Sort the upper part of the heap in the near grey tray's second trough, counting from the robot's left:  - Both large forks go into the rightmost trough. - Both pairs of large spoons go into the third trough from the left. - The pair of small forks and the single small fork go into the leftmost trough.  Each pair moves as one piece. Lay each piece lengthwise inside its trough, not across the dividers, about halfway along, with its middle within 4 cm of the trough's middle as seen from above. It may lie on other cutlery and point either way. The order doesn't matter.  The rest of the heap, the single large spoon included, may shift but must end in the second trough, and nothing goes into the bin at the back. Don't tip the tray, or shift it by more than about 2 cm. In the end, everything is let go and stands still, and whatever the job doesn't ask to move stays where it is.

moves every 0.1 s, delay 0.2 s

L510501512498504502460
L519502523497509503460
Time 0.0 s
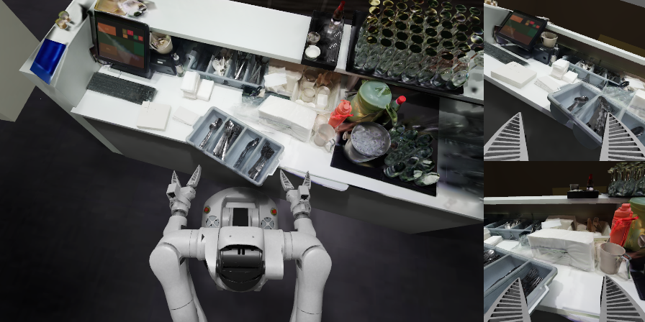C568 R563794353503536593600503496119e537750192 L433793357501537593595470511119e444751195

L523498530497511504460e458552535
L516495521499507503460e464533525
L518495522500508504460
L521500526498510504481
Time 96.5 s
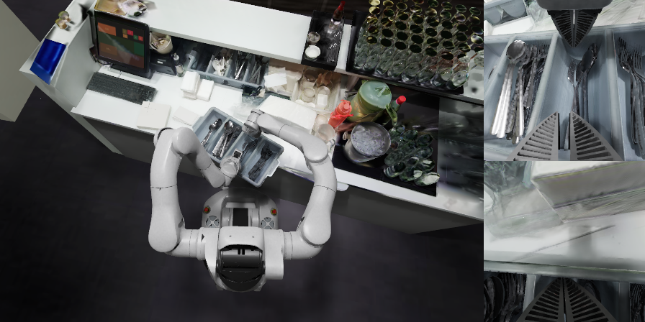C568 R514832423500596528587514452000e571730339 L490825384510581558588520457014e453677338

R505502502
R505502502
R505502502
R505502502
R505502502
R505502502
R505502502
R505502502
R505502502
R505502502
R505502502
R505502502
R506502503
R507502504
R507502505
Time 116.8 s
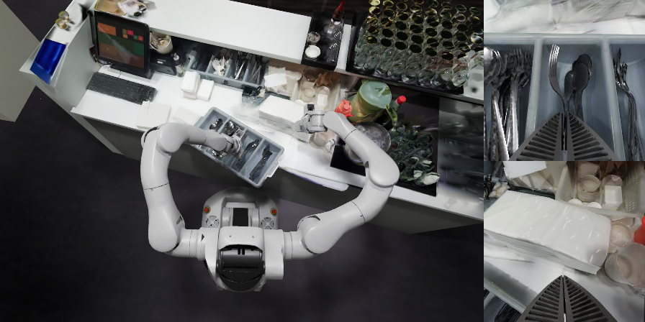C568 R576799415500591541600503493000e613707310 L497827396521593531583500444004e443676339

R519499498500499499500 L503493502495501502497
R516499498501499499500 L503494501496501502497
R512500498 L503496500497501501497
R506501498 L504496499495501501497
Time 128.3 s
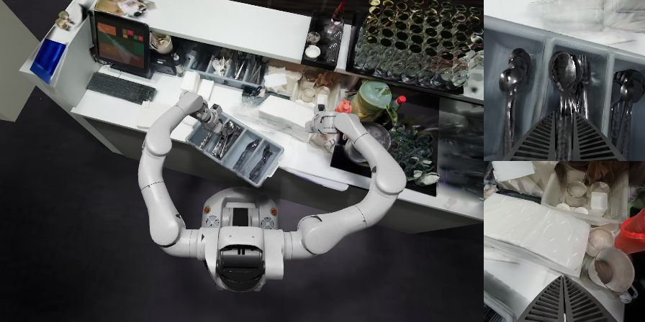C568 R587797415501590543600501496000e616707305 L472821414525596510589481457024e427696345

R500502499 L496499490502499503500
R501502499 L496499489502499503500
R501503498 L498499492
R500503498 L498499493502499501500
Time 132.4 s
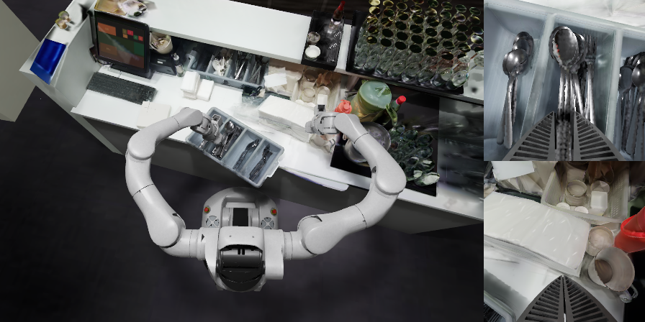C568 R588798414501590543600501496000e616707305 L469826407518597517590491458025e414694341

hold
hold
L500500500501499500495
L500500500501500500495
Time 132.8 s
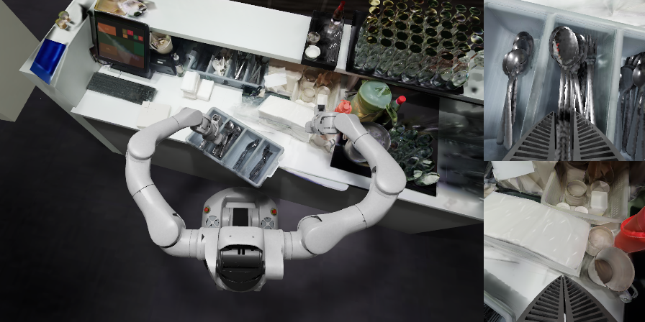C568 R588798414501590543600501496000e616707305 L469826407518597517590491458025e414694341

L500500499500500500490
L500500499500500500490
L500500499500500500495
L500499499499500500495
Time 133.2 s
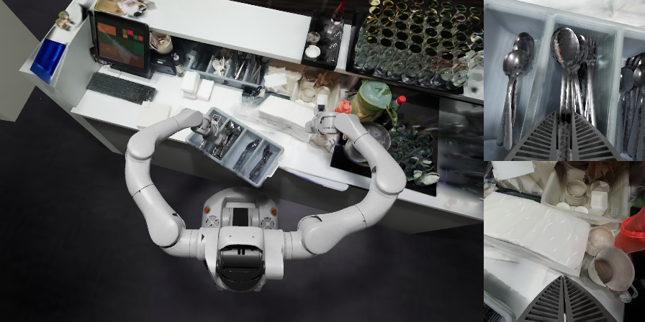C568 R588798414501590543600501496000e616707305 L469827407518597518591491458019e414694341

L500495499499500500495
L500491498500500500505
L501484499
L500478499
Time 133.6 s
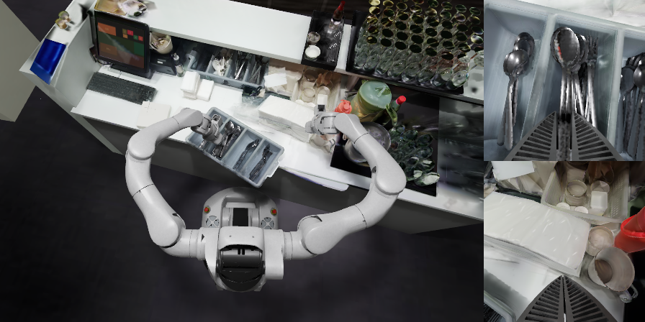C568 R588798414501590543600501496000e616707305 L469826407517597518590492458019e414693341

L500484499
L501492500
L501497498
L501497498
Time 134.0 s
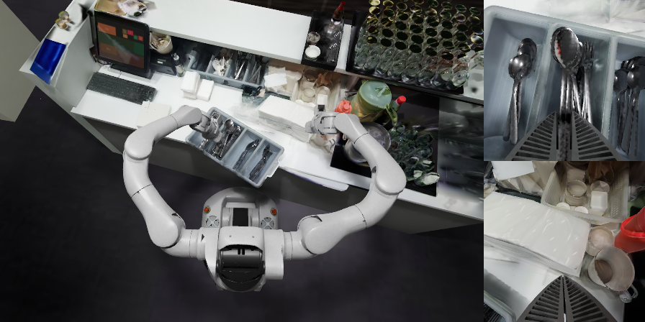C568 R588798414501590543600501496000e616707305 L469821407517597519591492458019e413691340

L501497499
L501497499
L501497499
L501497499
L501497499
L501497499
L501497499
L500498499
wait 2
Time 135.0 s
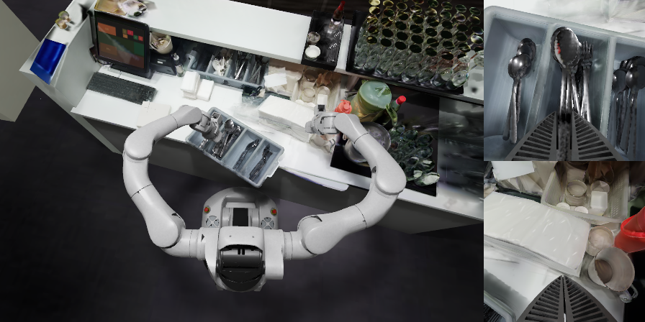C568 R588798414501590543600501496000e616707305 L469820407517597518591491458019e413691340

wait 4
L513499492500501501500
L526499484500503501500
L530498485501504501500
L530499485501504501500
L532498484501504501500
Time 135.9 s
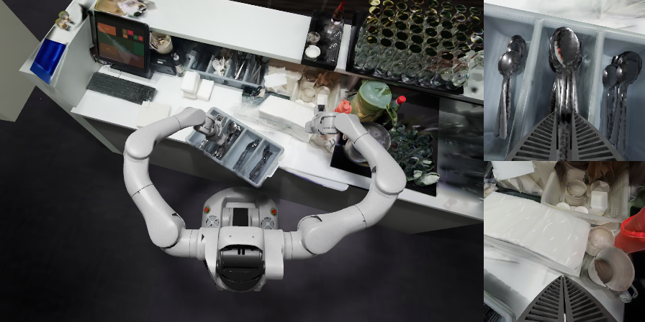C568 R588798414501590543600501496000e616707305 L474820402517597517590492456019e414690340

L530498485501504501500
L529504486501504502500
L528509486501504502500e513511507
L527511485500503501500e511513507
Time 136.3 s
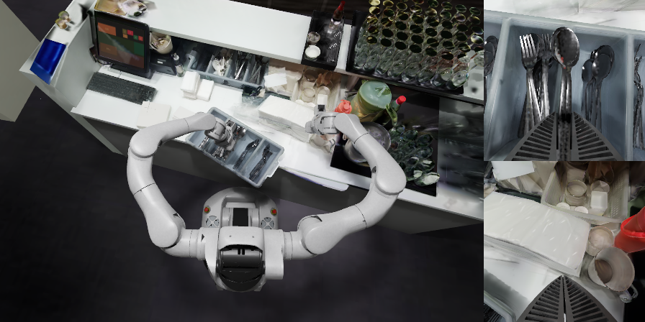C568 R588798414501590543600501496000e616707305 L485820395515597517587495452019e418689341

L514511489
L507513496
L504516500
L502517501
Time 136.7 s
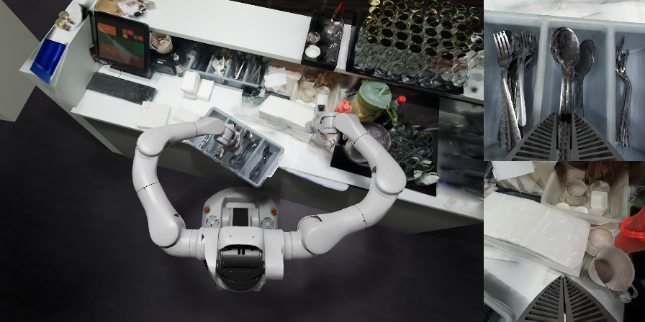C568 R588798414501590543600501496000e616707305 L493823390514598517586496449019e422692343

L501514501
L501512501
L502510502
L501509502
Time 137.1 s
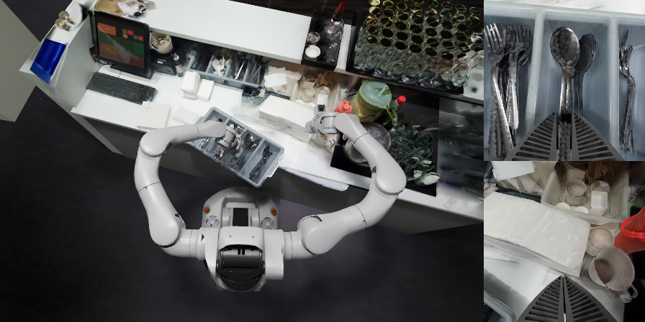C568 R588798414501591543600501496000e616707305 L494828390515598517586496449019e423695344

L501508502
L501507502
L501507502
L501507502
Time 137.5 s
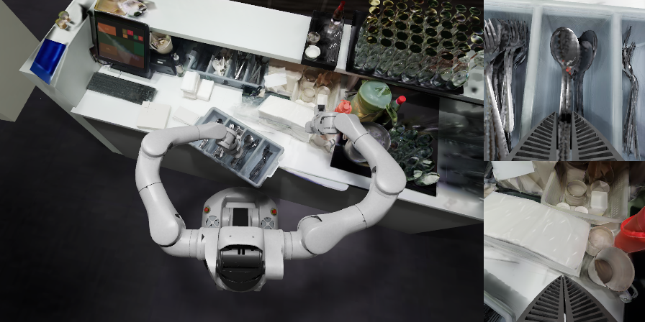C568 R588798414501591543600501496000e616707305 L494831389515598517586496449019e424697344

L500505502
L500503501
L501502501
L501502501
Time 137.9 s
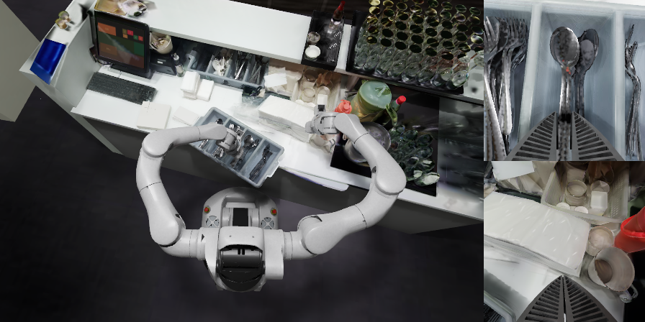C568 R588798414501591543600501496000e616707305 L494832390514597517586496449019e424698345

L501502501
L501502501
L501502501
L500502501
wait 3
L500500500500501500514
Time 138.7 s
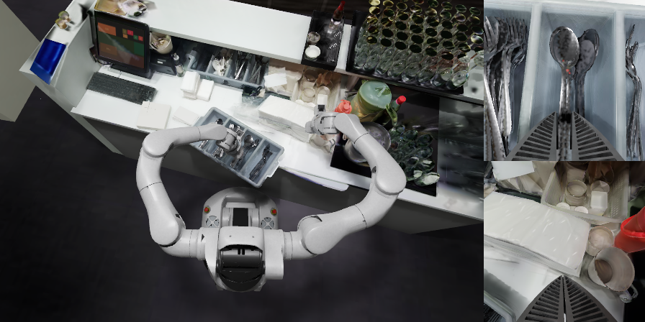C568 R588798414501591543600501496000e616707305 L494832390515597517586496449019e424698345

L500500500500501500510
L499500500500500500505
hold
hold
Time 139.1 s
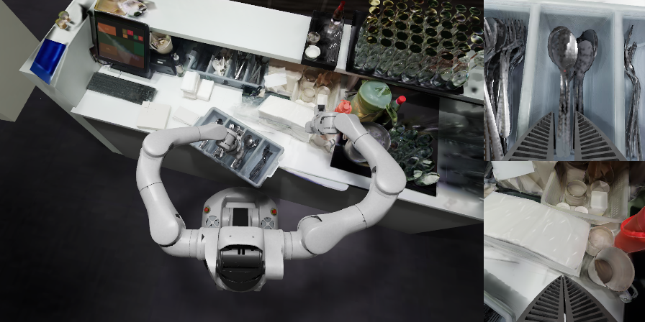C568 R588798414501591543600501496000e616707305 L495833390515597517586496448028e424698345

hold
L498479501
L497458502
L489456517499496503500
L479466529498492505500
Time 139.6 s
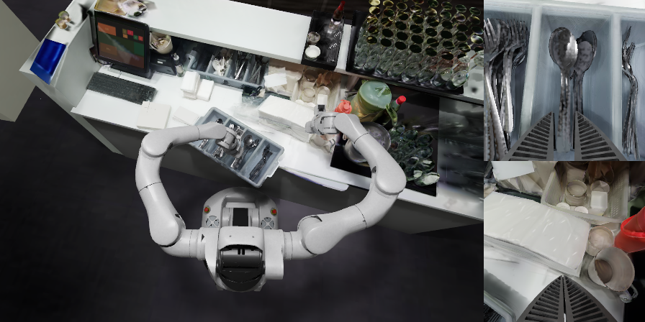C568 R588798414501591543600501496000e616707305 L494828390515597516586495449028e424696344

L478481534498491505500e519495503
L480492529497492505500
L483499522497494504500
L489500515498496503500
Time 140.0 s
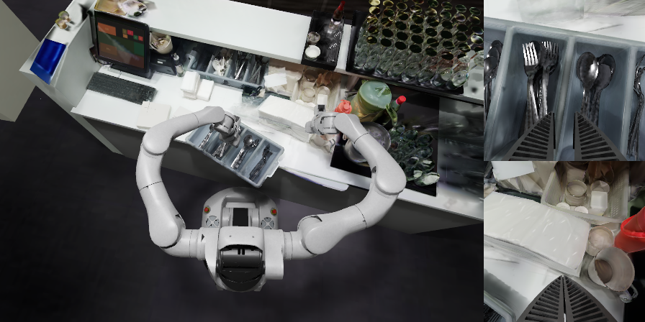C568 R588798414501591543600501496000e616707305 L487817401508599515591499459028e428690344

L492503510498496502500
L493505509498497501500
L494506507498497501500
L495505506
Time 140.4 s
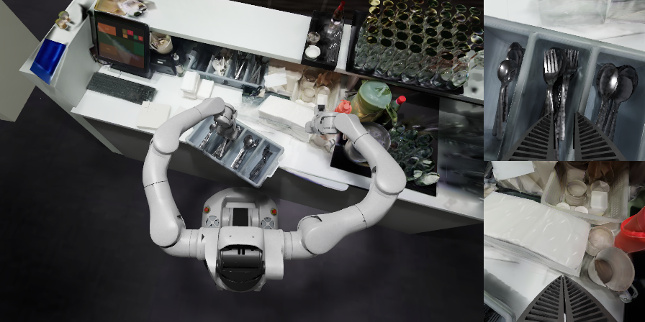C568 R588798414501591543600501496000e616707305 L482817408503599513594502465028e435692345

L497504504499499501500
L496503504499499501500
L497503503499499501500
L497503503
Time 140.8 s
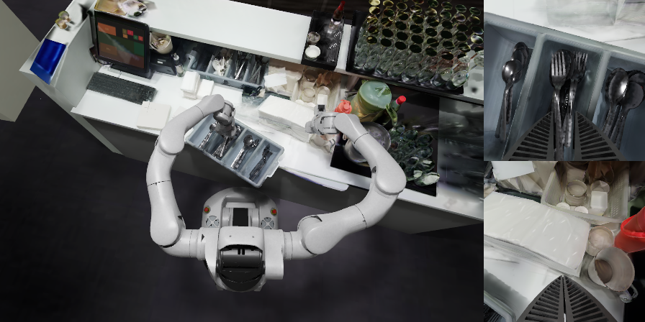C568 R588798414501591543600501496000e616707305 L480819411502599512595502468028e439695346

L497503503499499501500
L497502503
hold
hold
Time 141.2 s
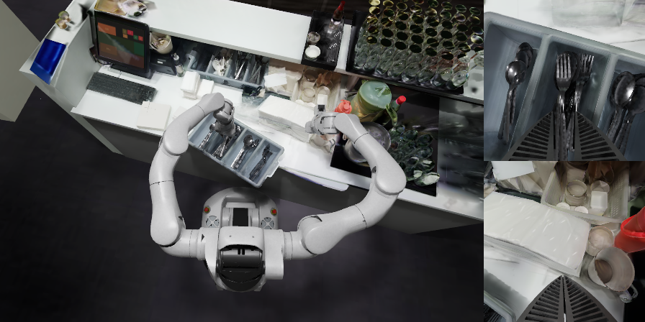C568 R588798414501591543600501496000e616707305 L479820413500599511595503470028e442697346

hold
hold
hold
L499505501499500500495
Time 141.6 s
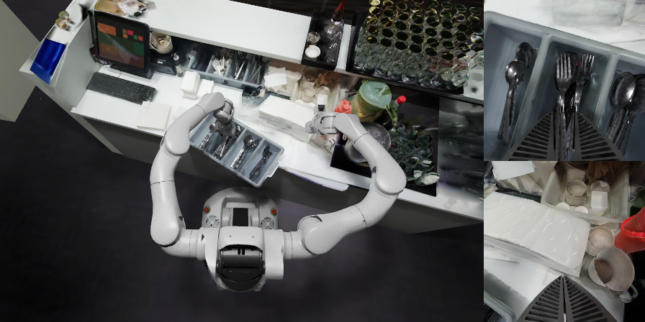C568 R588798414501591543600501496000e616707305 L479820413500599510595503470028e443697346

L498510501499499499495
L499510500499499499490
L500508501499500500490
L501506501499500500495
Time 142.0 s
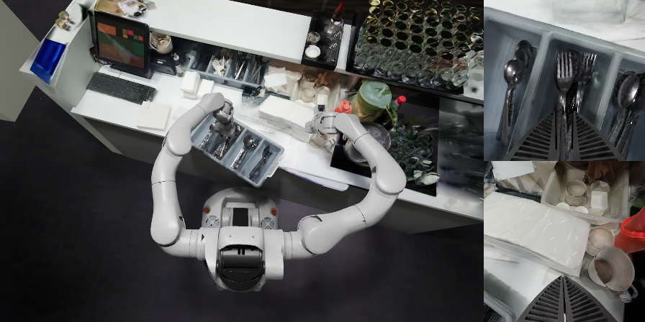C568 R588798414501591543600501496000e616707305 L478822413500600509595502470020e445699346

L502506499
L501506500
L501505500
L501505500
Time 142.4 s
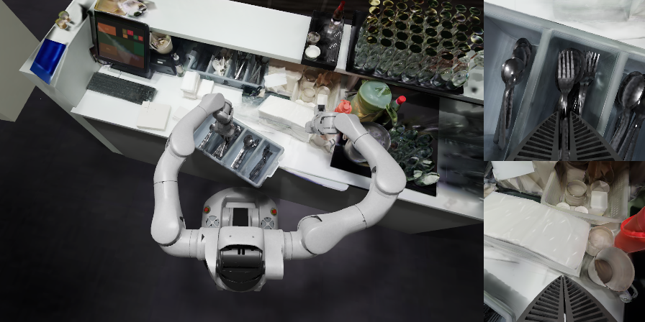C568 R588798414501591543600501496000e616707305 L478825413500600508595502470013e447702346

L501503501
hold
hold
hold
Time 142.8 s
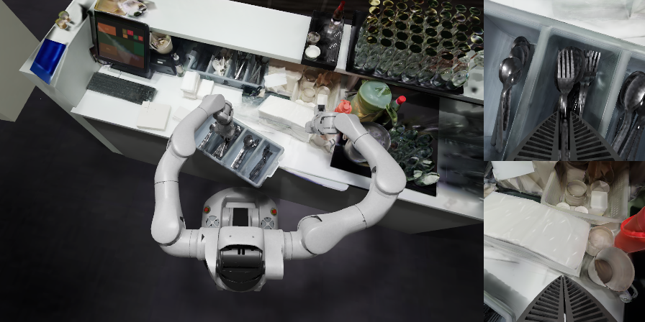C568 R588798414501591543600501496000e616707305 L478827413501600508595502470013e447703347

hold
L500500500501500500495
L500500500501500500495
L501499501500499499495
L502498501500499499495
L502499499500500499495
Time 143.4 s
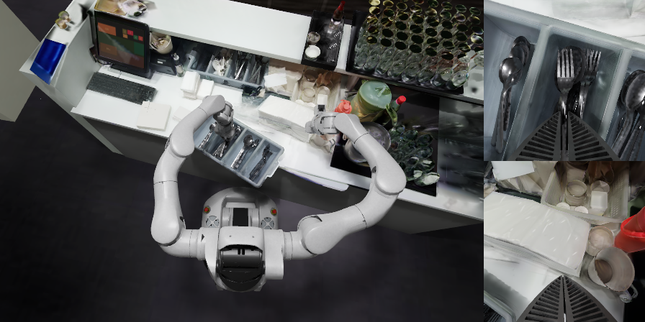C568 R588798414501591543600501496000e616707305 L477827413500600509595503470007e446703347

L502499499500500500495
L501499501500500500505
L502494500
L501490499
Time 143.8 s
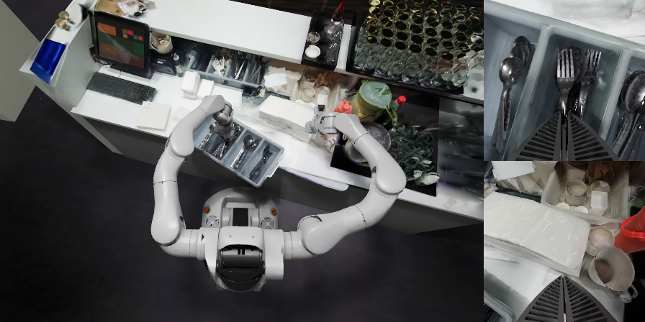C568 R588798414501591543600501496000e616707305 L478827413500600509595502470006e446702347

L501478500
L501469500
L500478501
L500492501
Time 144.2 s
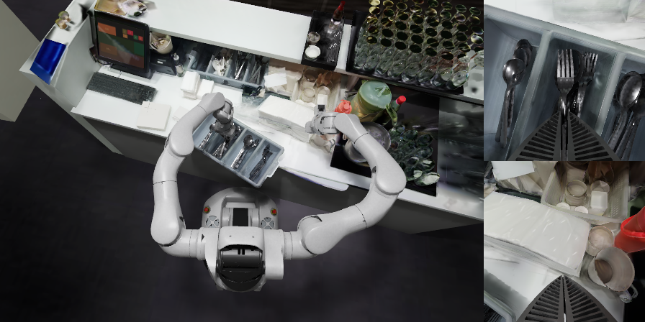C568 R588798414501591543600501496000e616707305 L478821413500600509595502470006e446700346

hold
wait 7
L513499492501502499500
L525499484501504498500
L530497483502504497500
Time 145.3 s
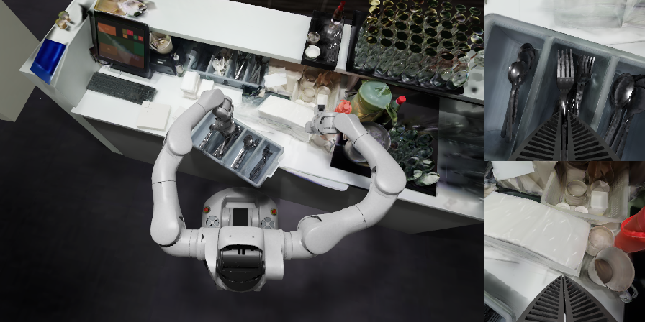C568 R588798414501591543600501496000e616707305 L479818412501600509595502469006e445697346

L518498491502502499500
L518498491502503499500
L525499486502504498500
L531498482502504497500
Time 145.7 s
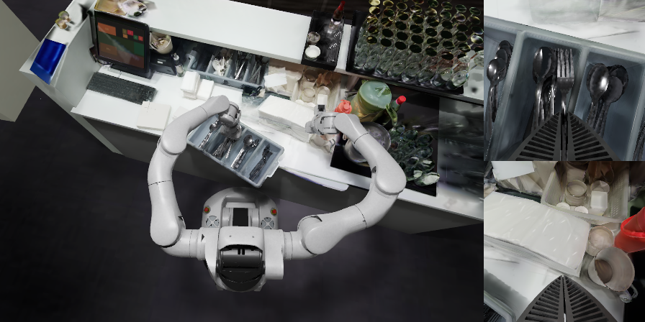C568 R588798414501591543600501496000e616707305 L488817406503599510593500464006e440694345

L518499491502502498500
L518499491502503499500
L525498487503504499500
L532498483503505498500
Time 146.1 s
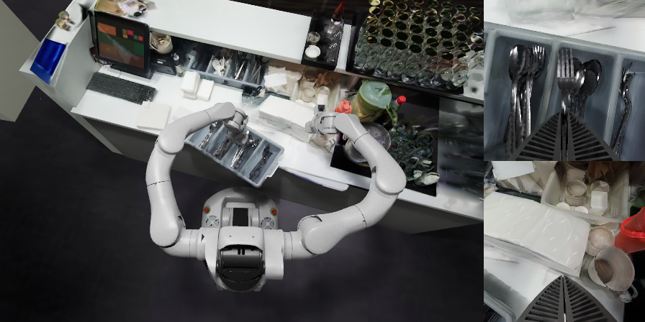C568 R588798414501591543600501496000e616707305 L497817399507599511591498459006e439692345

L520499490501503498500
L519499490501503499500
L527499485502504498500e509493498
L534499480503505497500
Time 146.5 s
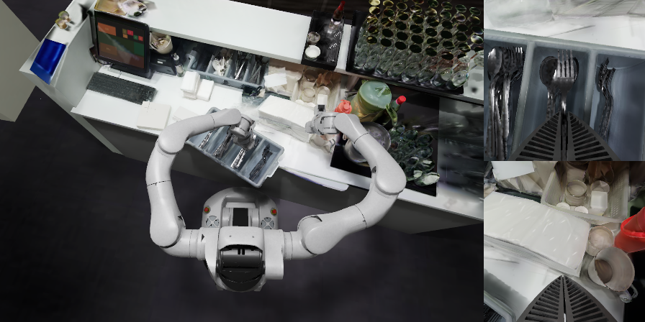C568 R588798414501591543600501496000e616707305 L506816393509599513589498454006e440690345

L521499489502503498500
L520500489501503499500
L527499486502504498500
L533500481502505498500
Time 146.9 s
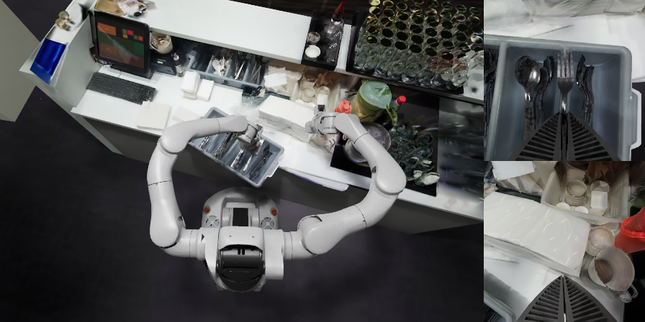C568 R588798414501591543600501496000e616707305 L516816387513598515586496449006e442689344

L520501489502503499500
L515514492502503499500
L516525492502503499500e513511502
L518528488e516513502
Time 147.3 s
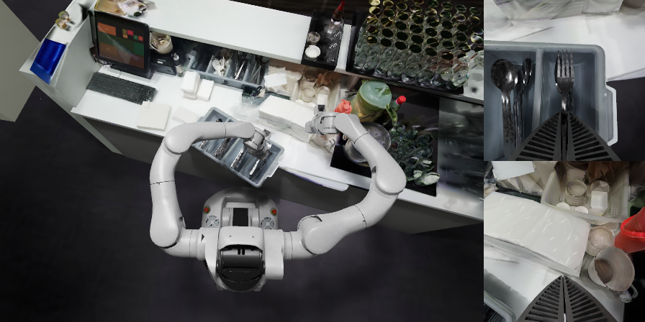C568 R588798414501591543600501496000e616707305 L525816381516597516583496445006e446689344

L512516494
L504516500
L501518503
L501518502
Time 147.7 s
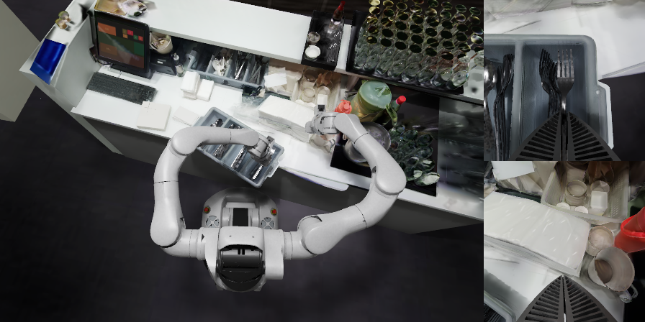C568 R588798414501591543600501496000e616707305 L529824377517597516582496443006e450693344

L502515502
L502513502
L501511502
L501509502
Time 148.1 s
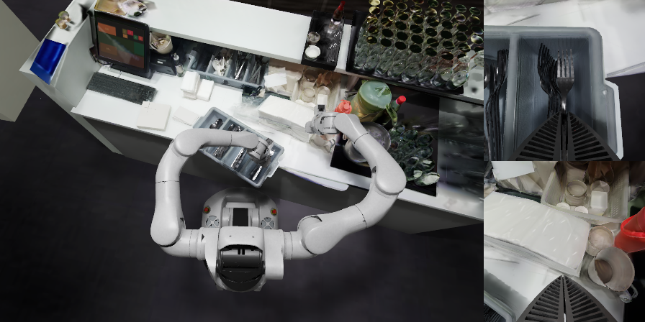C568 R588798414501591543600501496000e616707305 L529830377517597516582496443006e451697345

L501507502
L502507503
L501507503
L501508502
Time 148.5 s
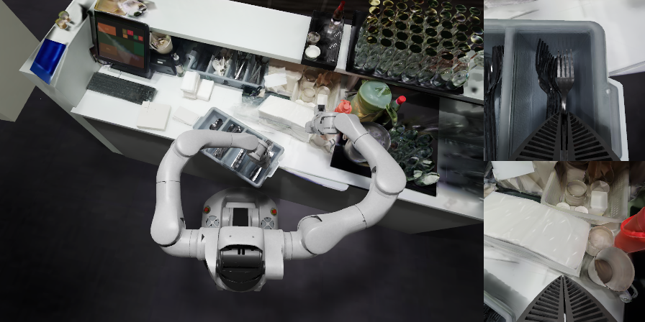C568 R588798414501591543600501496000e616707305 L529833377517597516582496443006e452699345

L501505502
L502503503
L502502503
L501502502
